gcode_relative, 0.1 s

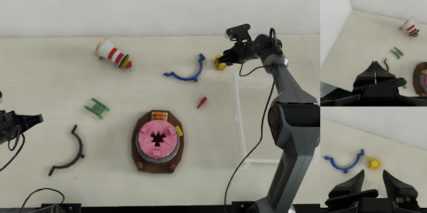R 548 -278 100, 47 17 -86, 33 -95 0, 49. L 246 369 234, 53 17 -83, 28 -96 -2, 0. Camera 9 -10 834, 42 -1 -91, -1 -100 0

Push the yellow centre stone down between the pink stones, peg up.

T1 G91 G1 X4.2 Y2.6 Z-4.4 A0.0 B0.0 C0.0 S47.4
